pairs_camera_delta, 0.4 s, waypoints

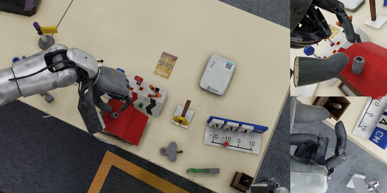R 309 247 1093, -63 -23 74, 42 -90 8, 12, tips -38 153 33, -10 162 83, -19 121 31, -40 123 35, -59 115 34. L -84 35 1104, -7 58 81, -99 6 -12, 24, tips 44 -120 85, 40 -151 119, 16 -111 61, -1 -116 67, -23 -112 66. Camera 1228, 0 -28 -96

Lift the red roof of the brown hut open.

R: position x=+0 y=+0 z=+0 grip=+2 thumb thumb_x=+0 thumb_y=+0 thumb_z=+0 index index_x=+0 index_y=+0 index_z=+0 | L: position x=-4 y=-3 z=+4 rotation rx=-4.3 ry=+1.9 rz=-1.1 grip=+6 thumb thumb_x=+0 thumb_y=+0 thumb_z=+0 index index_x=+0 index_y=+1 index_z=+0
